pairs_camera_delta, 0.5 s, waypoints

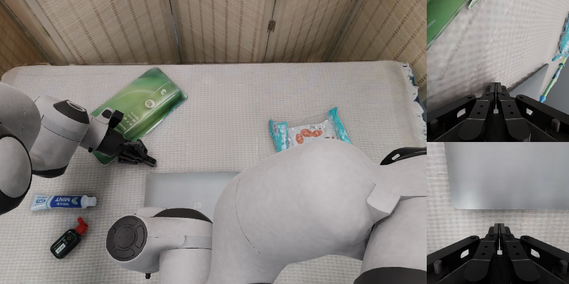R -122 294 763, 4 44 90, 100 -3 -3, 1. L -191 58 902, 77 45 46, 63 -41 -66, 1. Camera 863, -3 -41 -91

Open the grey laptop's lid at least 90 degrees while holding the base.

R: position x=-2 y=+6 z=+19 rotation rx=-0.4 ry=-0.1 rz=+0.2 grip=-1 | L: position x=-2 y=+6 z=-6 rotation rx=+0.6 ry=-0.4 rz=+0.1 grip=-1
